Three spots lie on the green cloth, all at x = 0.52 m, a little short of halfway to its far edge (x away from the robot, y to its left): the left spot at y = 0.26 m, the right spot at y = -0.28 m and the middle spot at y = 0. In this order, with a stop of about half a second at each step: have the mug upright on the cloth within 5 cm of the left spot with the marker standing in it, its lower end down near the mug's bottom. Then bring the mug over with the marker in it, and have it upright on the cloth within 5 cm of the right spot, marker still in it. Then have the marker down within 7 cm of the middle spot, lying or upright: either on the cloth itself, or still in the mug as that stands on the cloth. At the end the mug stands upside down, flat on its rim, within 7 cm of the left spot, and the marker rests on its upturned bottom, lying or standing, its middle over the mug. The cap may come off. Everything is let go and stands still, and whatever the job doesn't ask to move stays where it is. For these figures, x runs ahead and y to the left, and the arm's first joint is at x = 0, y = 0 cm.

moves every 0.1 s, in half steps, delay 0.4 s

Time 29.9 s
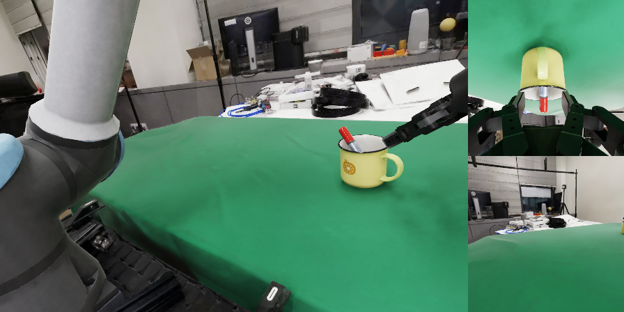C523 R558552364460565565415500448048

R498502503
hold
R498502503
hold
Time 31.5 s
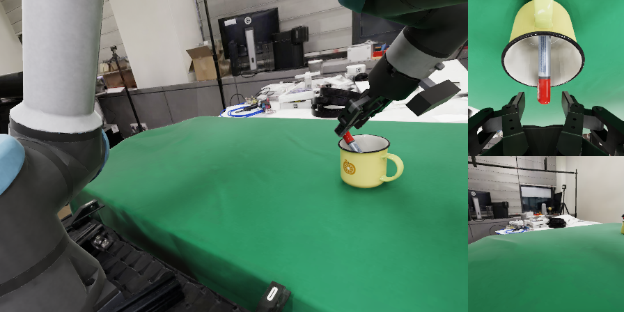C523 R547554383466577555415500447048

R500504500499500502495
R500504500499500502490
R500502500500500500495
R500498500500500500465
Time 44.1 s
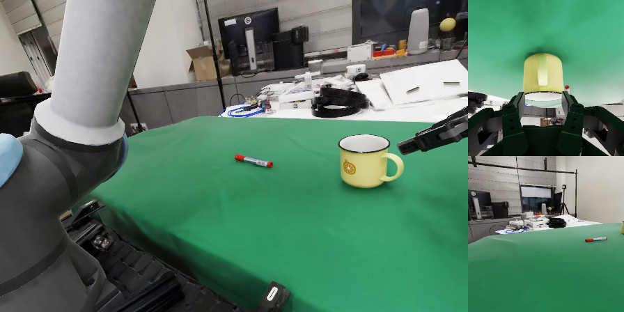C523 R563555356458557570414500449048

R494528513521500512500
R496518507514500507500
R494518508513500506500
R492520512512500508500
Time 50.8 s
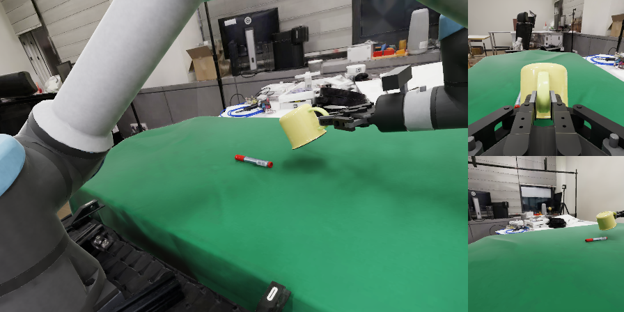C523 R536552404425516565565500576015

R325508605500464500490
R309508597500462500490
R250510610499450502490
R283508577499458502490
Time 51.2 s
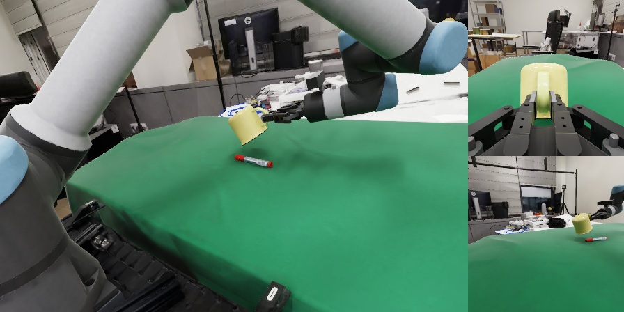C523 R504553433411516543543500590015

R331506549500470500490
R391504526500482500490
R450502510500492500490
R486502503
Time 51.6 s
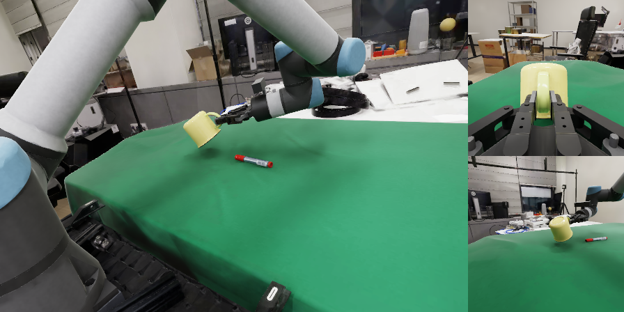C523 R469554451403516519519500598015

R497502501
R496502499
R496504499
R496504499
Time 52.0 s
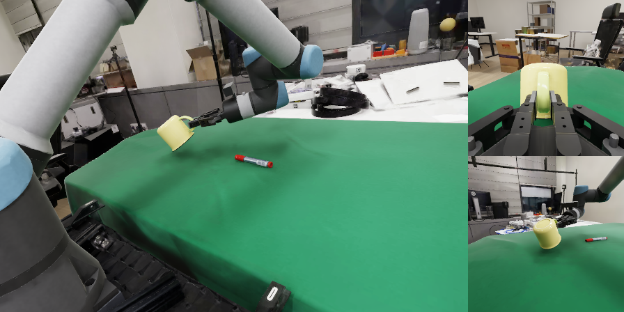C523 R451555456402516508508500600015

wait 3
R500514500
R500526500
R501534498
R501524498
R506520499
R508520498
R516526498
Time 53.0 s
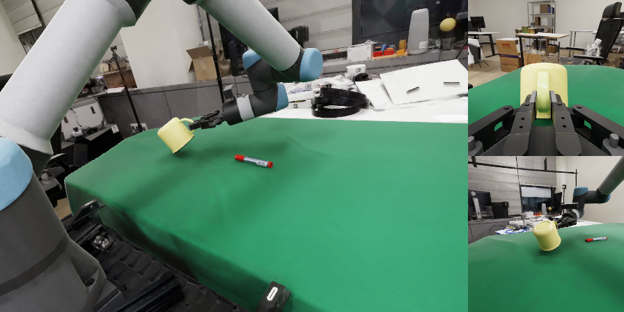C523 R451557456402516508508500600015

R518530498
R523532498
R521530497
R518530498
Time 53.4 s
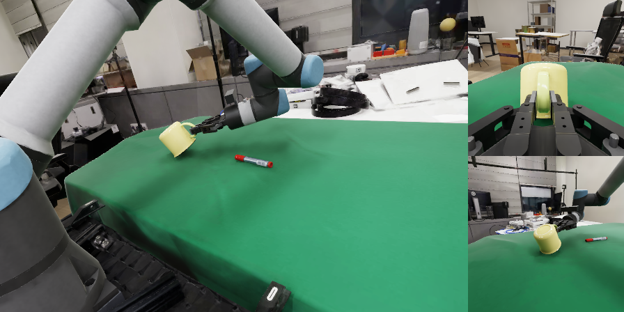C523 R451561456402516508508500600015

R517532497
R518534498
R518532498
R516524498
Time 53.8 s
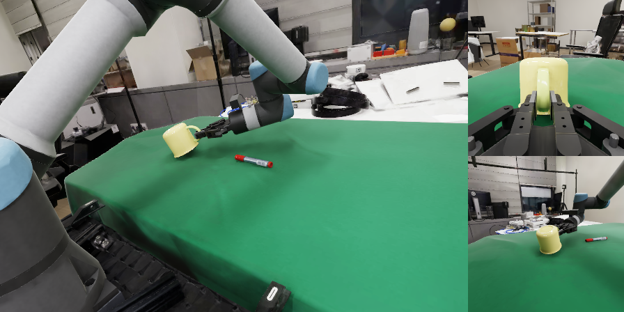C523 R454565455402516508508500600015

R511520498
R508514498
R506512499
R506508499
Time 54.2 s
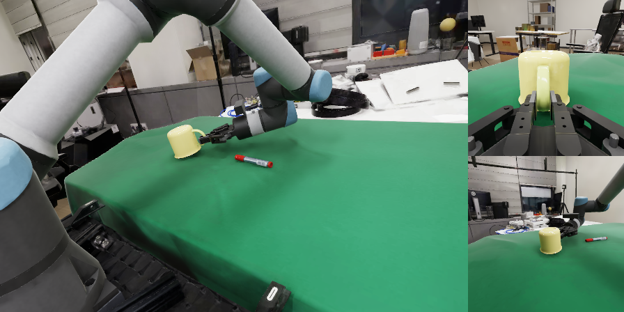C523 R456570455402516508508500600015

R506506499
R506506499500500500533
R506504499500500500533
R503504499500500500533
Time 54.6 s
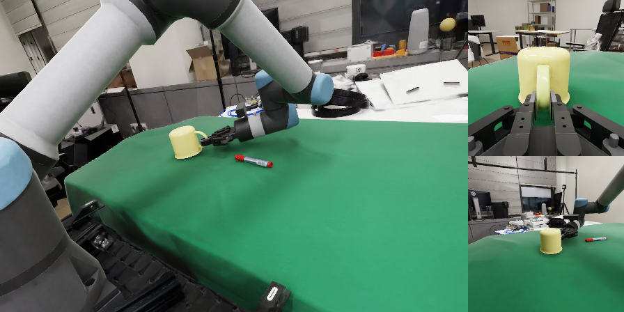C523 R457572455402516508508500600015

R501500498500500500525
R506490499499500490514
R510480499499500480500
R513470499498500470500
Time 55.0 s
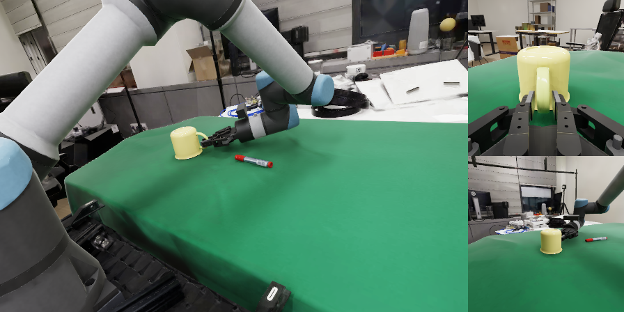C523 R458573455402516508508500600023

R513468499498500470500
R511466498498500470500
R510466499497500472500
R510464499498500470500
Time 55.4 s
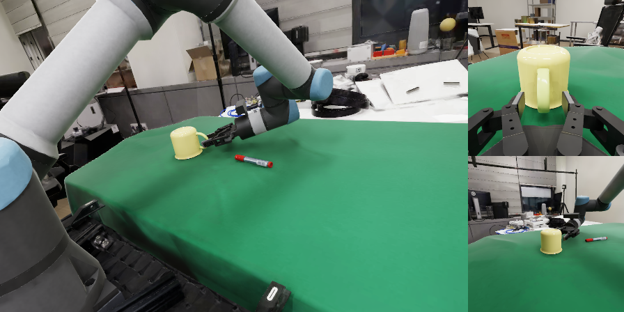C523 R459571455403523508508500600048

R510464499497500469500
R510464499498500470500
R503476499498500482500
R499486502500498493500
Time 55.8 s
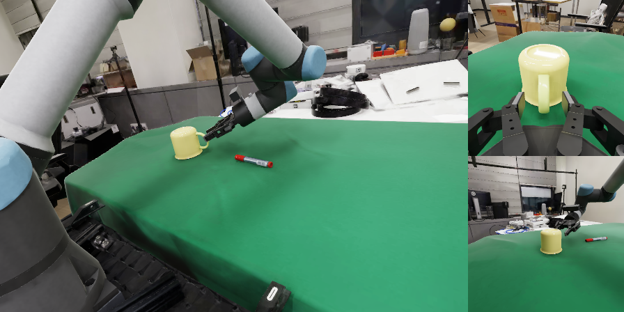C523 R462566455409541508508500600048

R494494501
R496496499
R496498499
R496496499
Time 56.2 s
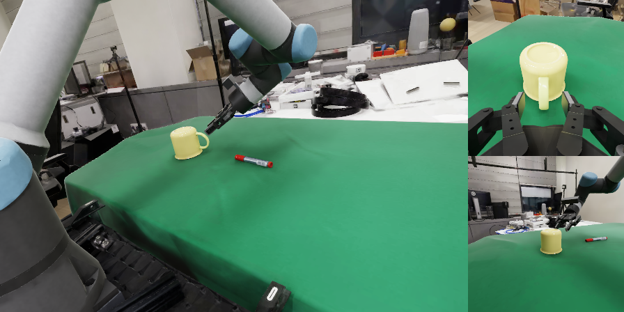C523 R464562454416554507509500600048

R497496501
hold
hold
hold
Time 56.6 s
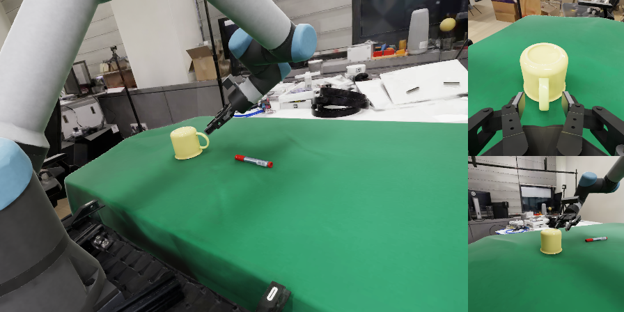C523 R463562454416554507508500600048

R502500497499502497500
R512506486496504492500
R525514469490508482500
R541520453484512473500
R554524440483518465500
R565526430480524458500
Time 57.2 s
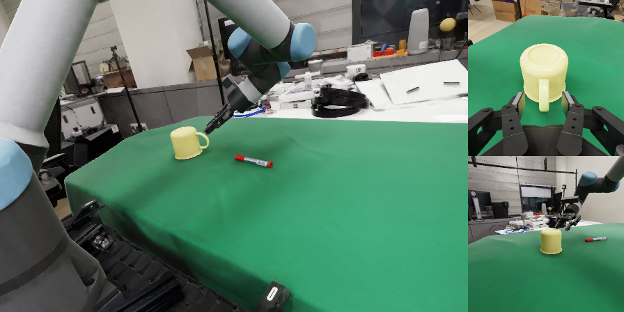C523 R463562454417555507508500600048

R572526423480530453500
R578522418479536452500
R580516416480540451500
R578508415482544452500
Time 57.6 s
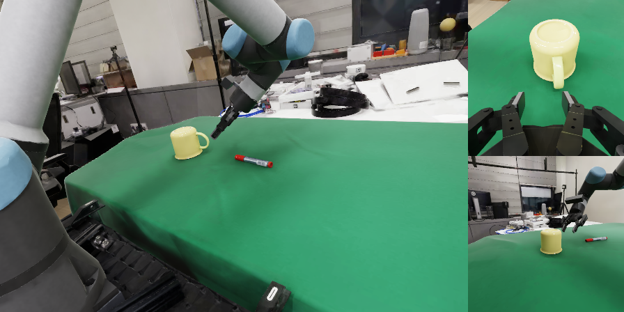C523 R470565446428569507517507598048

R572502420485546454500
R564496425489544459500
R553492434493538464500
R540492447494530472500
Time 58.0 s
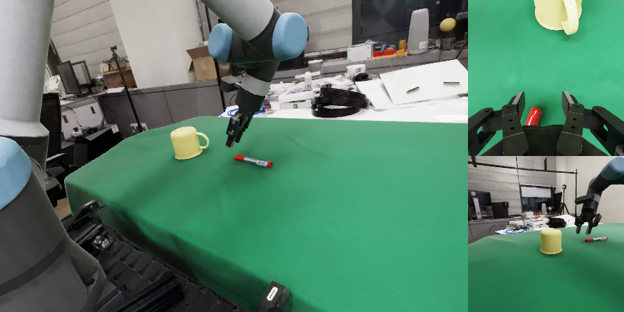C523 R484569431455589510541511591048

R526494467497520483500
R512498486499510494500
R505500496
hold
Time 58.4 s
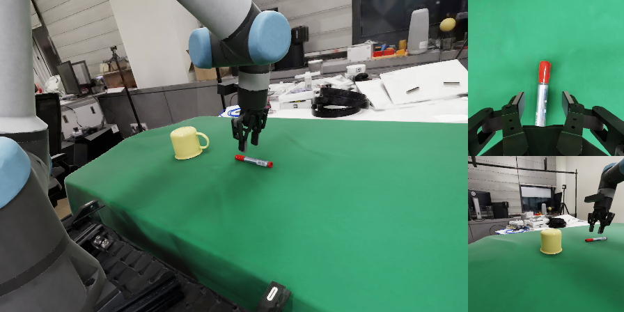C523 R495568418482598512564503576048

hold
hold
hold
hold
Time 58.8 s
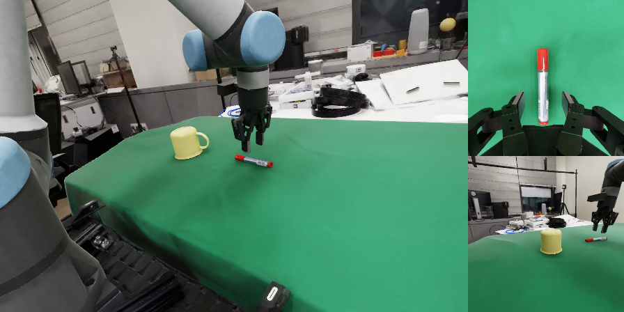C523 R497568416487598512569500572048

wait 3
R496512502498500496500
R494522506494500494500
R490532508493500493500
R491522506495500497500
R492524504497500498500
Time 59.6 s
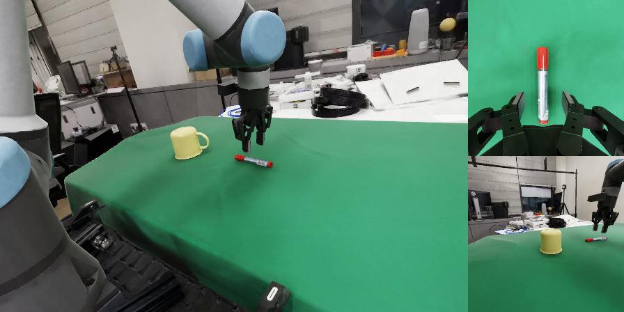C523 R497568416487598512569500572048

R495528504497500498500
R492536504495498497500
R493526503
R494518501
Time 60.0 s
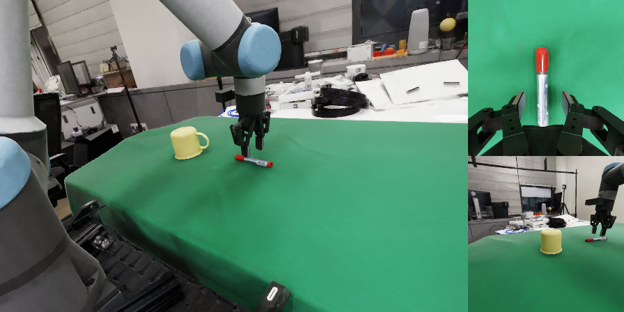C523 R496572416491599509570500572048

R497516501
R497514501500500500492
R496508499500500500492
R496502499500500500487
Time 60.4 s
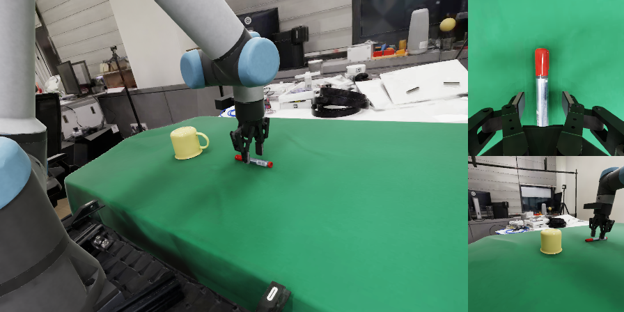C523 R496576417492599507569500572048

R496502499499500502494
R497500501500500500490
R499500502500500500495
R499496502500500500465
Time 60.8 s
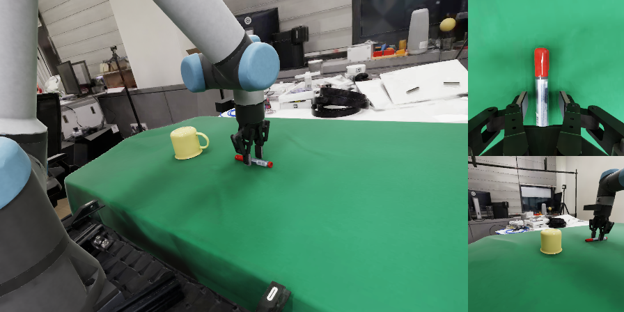C523 R496578417493599507569500572041

R500494500500500500470
R500490500500500500470
R502488501500500500484
R502478501500500500484
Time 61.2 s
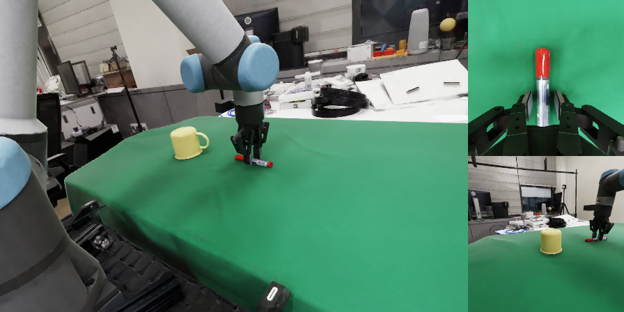C523 R495578417492599507569500572030

R502468501501500498484
R503462502
R503462502
R503462502
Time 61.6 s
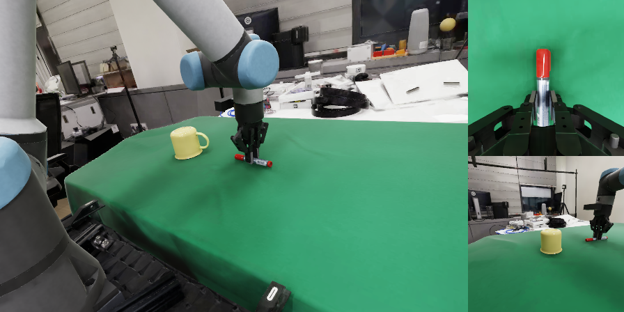C523 R495577417492599507569501572016

R502460501
R503472502
R503472502
R503470502
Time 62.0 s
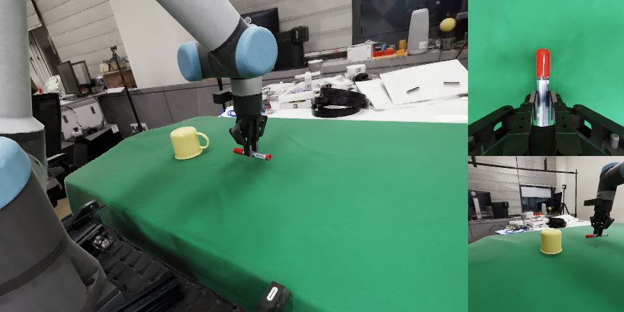C523 R495572417492599507569500572016

R503460502
R503462502
R503462502
R502462501
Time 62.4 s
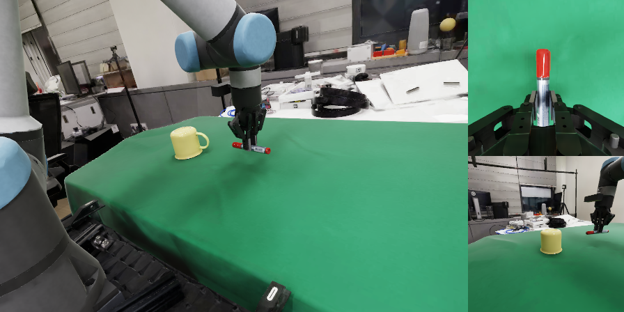C523 R495568417492599507569500572016

R503472502
R503484502
R503494502
R502494501
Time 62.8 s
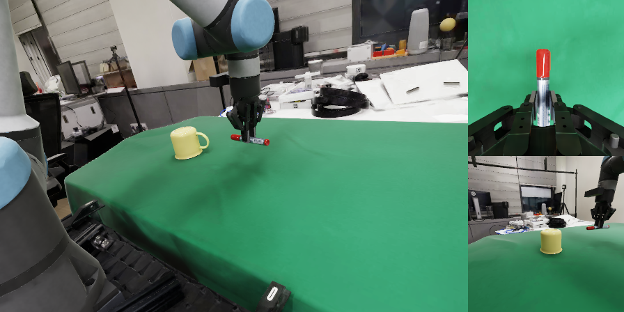C523 R495561417492599507569500572016

R502494501
R502496501
hold
hold
R490496515500496500490
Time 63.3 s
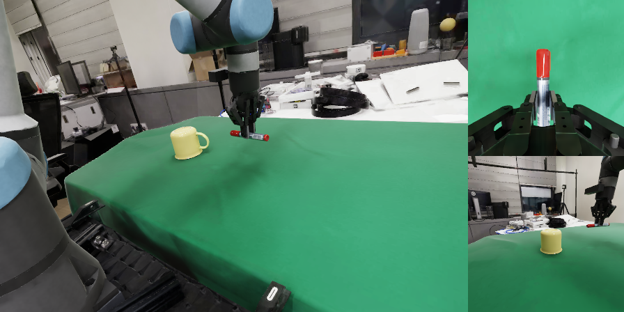C523 R495559417492599507569500572016

R460488550500488500490
R414476597500474500490
R366468630499464502490
R330462644499458502490
R308462639499456502490
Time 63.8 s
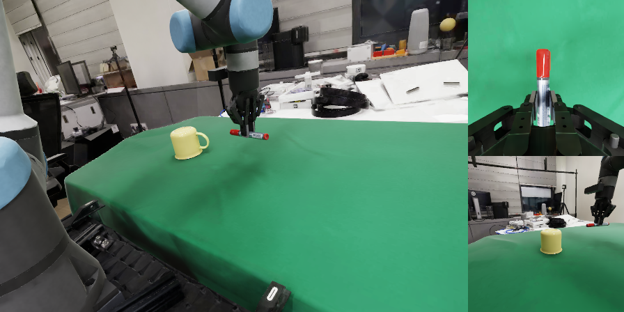C523 R494558419493599507568500573016

R306464619500458500490
R329472588500466500490
R384484553497478501490
R445496521497490501490
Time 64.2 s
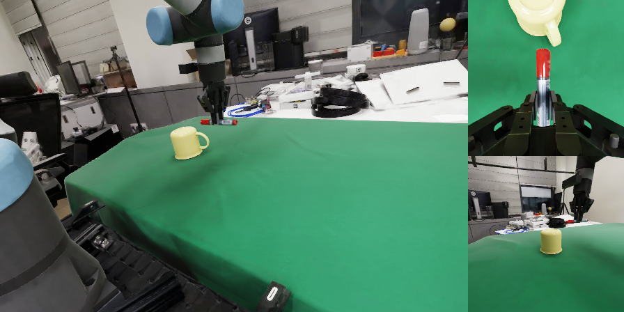C523 R470551441491599506551500586016

R488504504
R498508499
R500506500
R500506500
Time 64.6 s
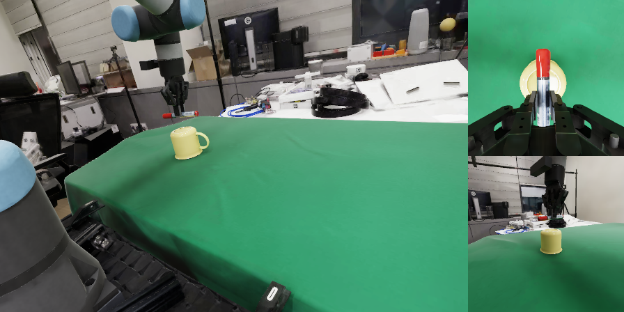C523 R443545456490599504533500594016

R501506498
R499506497
R501504498
hold
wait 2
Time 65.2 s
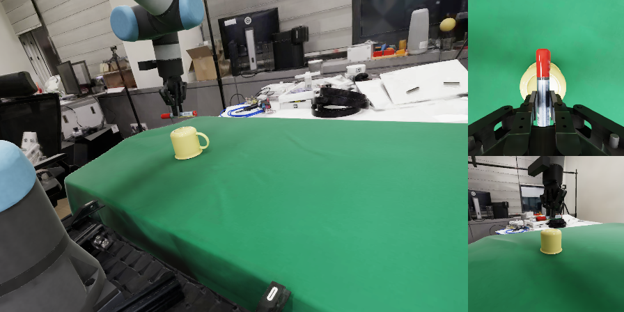C523 R442545457490599503532500595016

hold
R500512500
R500524500
R500528500
R498530499
R498530499
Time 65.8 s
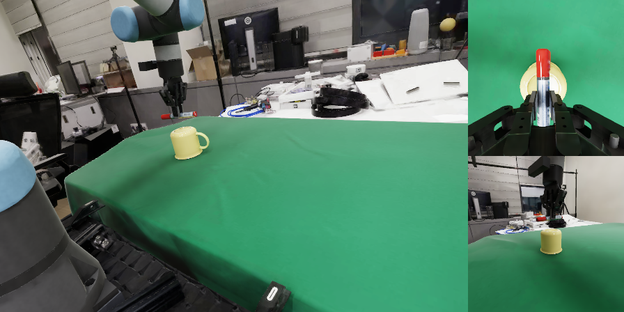C523 R442546457490599503532500595016

R498530499
R500522500
R498516499
R498510499
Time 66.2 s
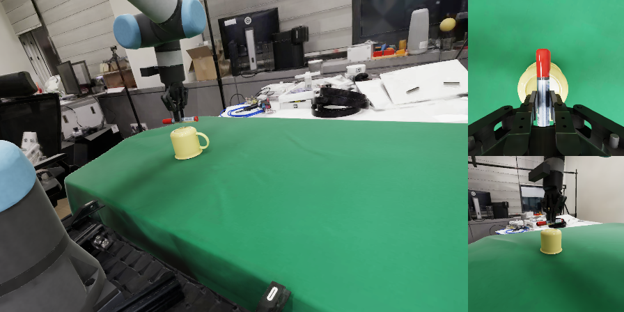C523 R442551457490599503532500595016

R498508499
R498506499
R498504499
hold
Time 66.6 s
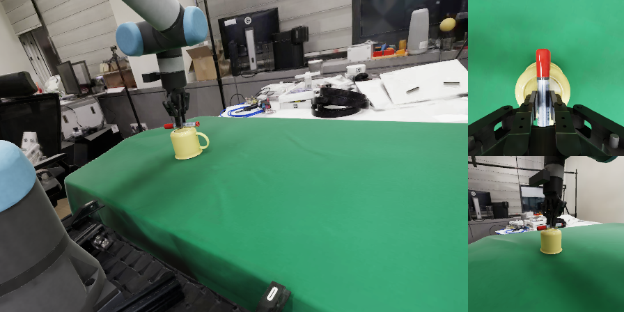C523 R443554457490599503532500595016

hold
R498500499500500500524
R500500500500500500524
R500500500500500500524
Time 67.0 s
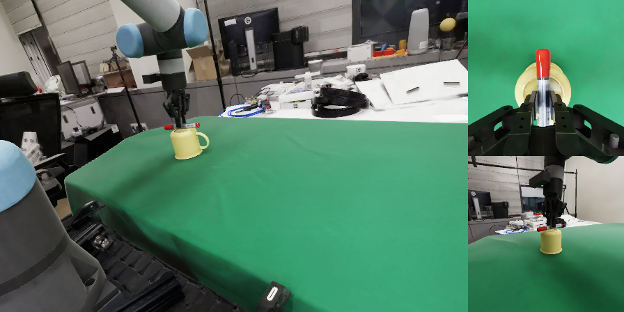C523 R442555457490599503532500595016

R500500500500500500518
R500486500500500500540
R500474500500500500540
R500464500500500500540
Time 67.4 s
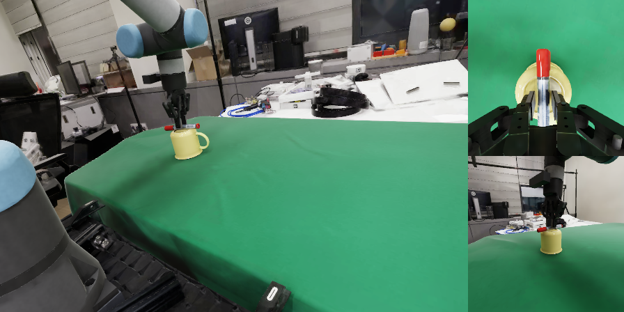C523 R442555456490599503532500595028

R501462503502500501533
R501460503503500499522
R501462503503500499510
R502462501
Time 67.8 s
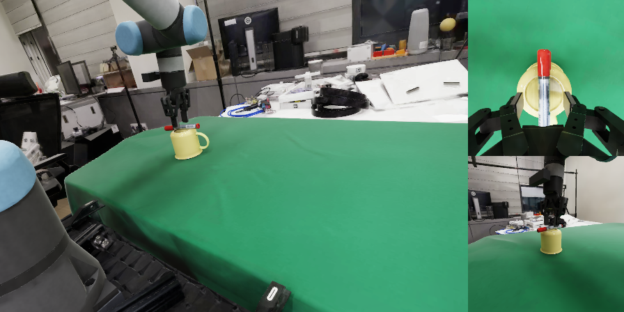C523 R442553456490599502532501595057

R501460503
R502456504
R502456504
R501458503
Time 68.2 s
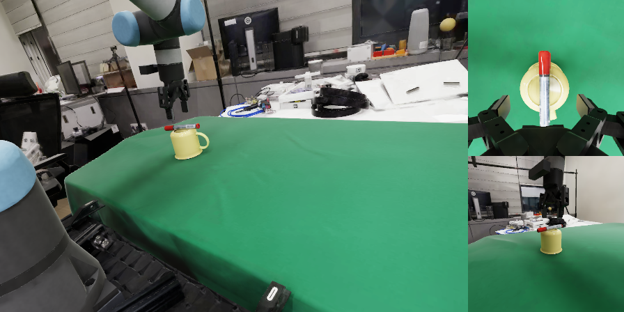C523 R442548456490599503533501595085

R501460503
R501472503
R501482503
R502490501
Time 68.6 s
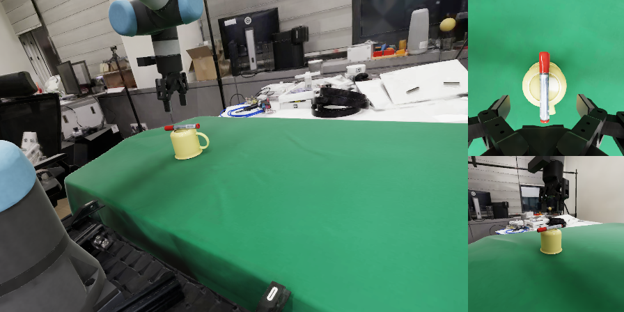C523 R442542456490599503533501595085

R502490501
R502494501
hold
hold
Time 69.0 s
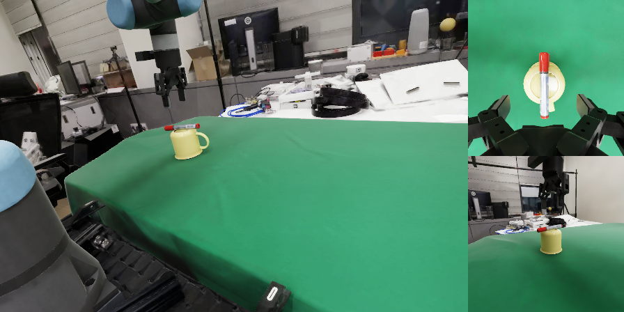C523 R442539456490599503533501595085

hold
hold
hold
hold
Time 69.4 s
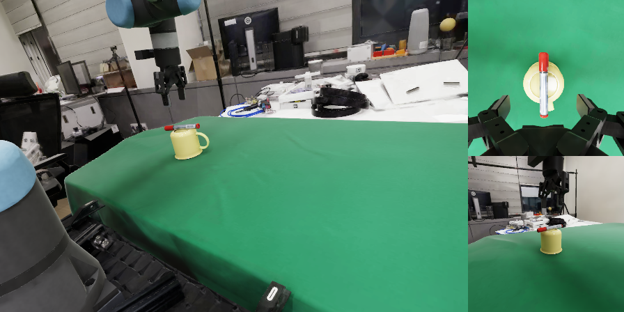C523 R442538456490599503532500595085

hold
hold
hold
hold
